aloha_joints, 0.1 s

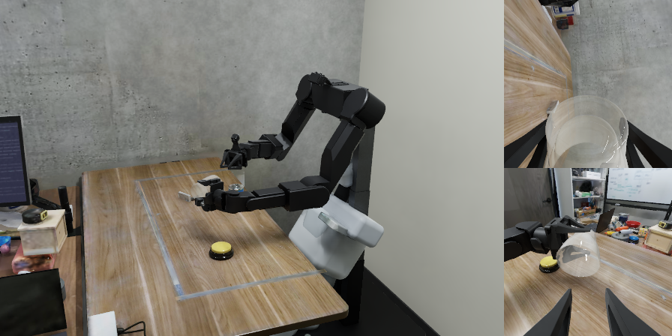R joints -17 27 33 -105 -33 4 20, 465 -67 211, 75 65 -12, 66 -75 2, 34. L joints 35 -2 -1 56 89 -5 -60, 608 62 175, 50 -87 -1, -9 -6 99, 70. Camera 1006 1678 870, -33 -88 -34, -94 35 0
[0.603, -0.033, -0.014, 0.971, 1.551, -0.082, -1.048, 0.70, -0.302, 0.478, 0.581, -1.836, -0.575, 0.077, 0.348, 0.34]

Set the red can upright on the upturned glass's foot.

[0.578, -0.059, -0.074, 0.928, 1.418, -0.350, -0.953, 0.29, -0.217, 0.644, 0.550, -1.936, -0.657, 0.129, 0.484, 0.76]
